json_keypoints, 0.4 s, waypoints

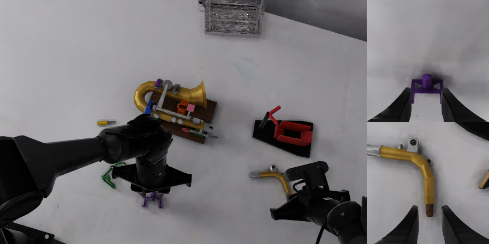R 305 -232 42, 29 24 -93, 56 -83 -4, 21. L 211 70 43, -26 -6 -96, 24 -97 -1, 29. Camera 91 -45 899, 32 12 -94, 34 -94 0
{"right": {"points": [269.9, -260.8, 153.5, 293.8, -215.4, 43.1, 316.5, -249.2, 41.6]}, "left": {"points": [241.8, 76.4, 159.2, 216.8, 45.9, 43.2, 205.1, 93.7, 43.6]}}

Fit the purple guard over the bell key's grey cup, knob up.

{"right": {"points": [269.9, -260.9, 153.5, 293.6, -215.2, 43.2, 316.5, -249.3, 41.6]}, "left": {"points": [245.4, 76.3, 138.5, 221.8, 45.4, 22.4, 209.9, 92.7, 22.5]}}
